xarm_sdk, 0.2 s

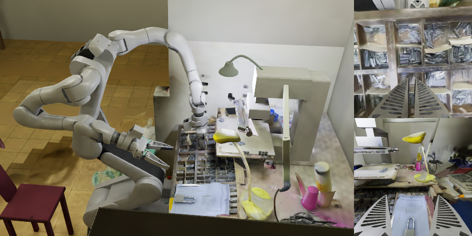R 356 -266 159, 93 -2 -36, -2 -100 0, 119. L 501 158 -119, 14 0 -99, 3 100 1, 14. Camera 521 -1488 1217, -9 82 -56, 99 10 0
right.set_servo_cartesian([355.8, -266.2, 159.3, 179.6, -69.0, -0.5])
right.set_gripper_position(841)
left.set_servo_cartesian([500.9, 157.5, -118.9, 179.7, 8.1, 178.4])
left.set_gripper_position(99)

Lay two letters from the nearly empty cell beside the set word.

left.set_servo_cartesian([499.8, 156.4, -123.9, 179.9, 7.8, 178.7])
left.set_gripper_position(113)
